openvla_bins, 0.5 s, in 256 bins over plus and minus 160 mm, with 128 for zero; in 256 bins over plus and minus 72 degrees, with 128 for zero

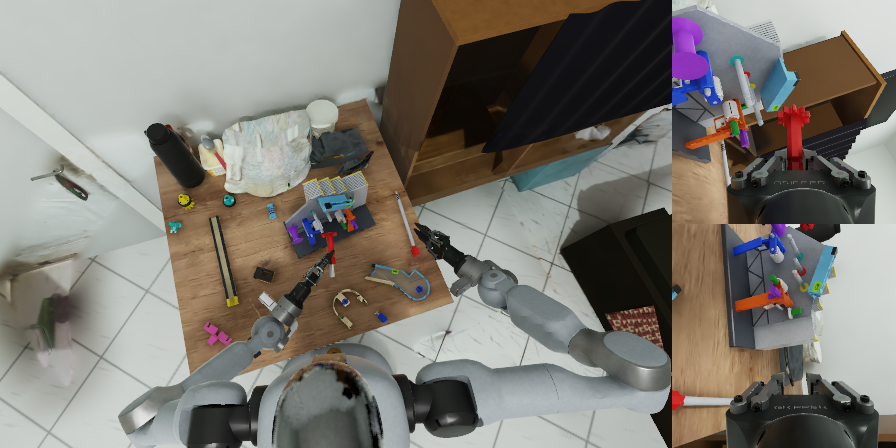R 254 13 1160, -63 -58 53, -3 -65 -76, 26. L -15 86 1105, 60 -78 18, 17 -10 -98, 18. Camera 1264, -1 -36 -93

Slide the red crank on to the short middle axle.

128 128 128 128 128 128 66 144 114 148 111 136 106 0
